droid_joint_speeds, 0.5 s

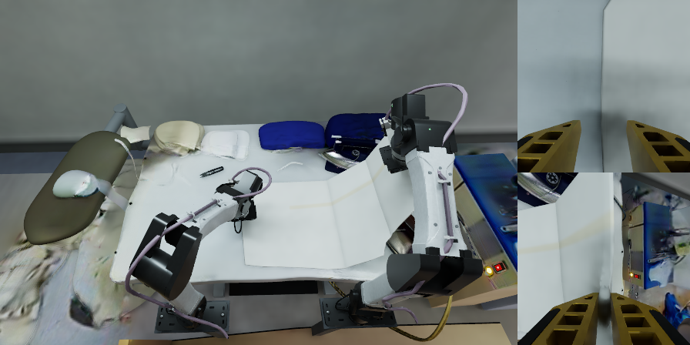R joints -7 89 106 -81 25 -17, 319 -349 313, 34 -46 -82, 0 -87 49, 9. L joints -30 94 55 -35 -11 -33, 307 103 53, 34 3 -94, 8 -100 0, 38. Camera -100 45 887, 56 -1 -83, -2 -100 -1

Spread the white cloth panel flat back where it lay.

[0.00, 0.00, 0.00, 0.00, 0.00, 0.00, 1.00, -0.01, 0.13, -0.11, 0.23, 0.01, -0.02, 0.58]
